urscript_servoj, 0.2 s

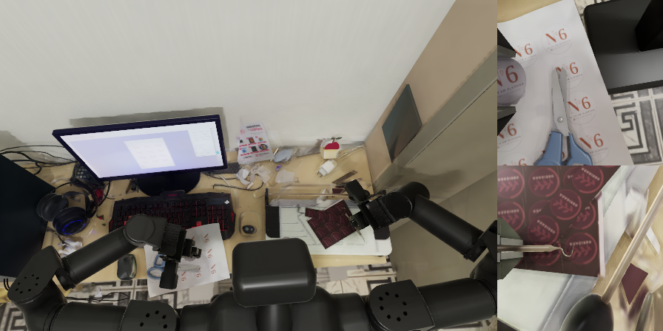R joints -77 -84 97 -118 -105 63 -23, 300 -356 56, 9 8 -99, 42 -91 -3, 6. L joints -80 81 -105 -133 -37 -43 -60, 224 252 89, -1 -9 -100, 18 98 -9, 50. Camera 28 35 1166, 44 -1 -90, -6 -100 -2
servoj([-1.3452, -1.4696, 1.6904, -2.0644, -1.8323, 1.0999, -0.4008]) # right
rq_move(240) # right
servoj([-1.4003, 1.4216, -1.8258, -2.3211, -0.6534, -0.7491, -1.0427]) # left
rq_move(134) # left

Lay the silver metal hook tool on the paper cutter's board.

servoj([-1.3282, -1.5818, 1.6754, -2.0506, -1.8470, 1.0903, -0.4089]) # right
rq_move(255) # right
rq_move(161) # left
